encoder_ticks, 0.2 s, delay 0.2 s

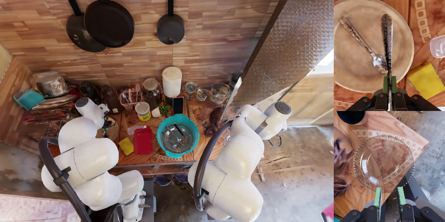R joints -61 -41 25 -162 19 127 6, 272 -490 231, 5 -7 -100, -83 -56 0, 29. L joints 20 -6 2 -148 -2 143 25, 407 445 141, 1 -2 -100, 2 -100 2, 8. Camera -91 28 1210, 49 0 -87, -5 -100 -2
1352,1580,2336,210,2263,3489,2117,29,2279,1984,2076,365,2027,3672,2330,8

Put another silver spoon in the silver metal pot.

1352,1580,2336,210,2263,3489,2117,29,2303,2120,2100,430,2036,3736,2406,0
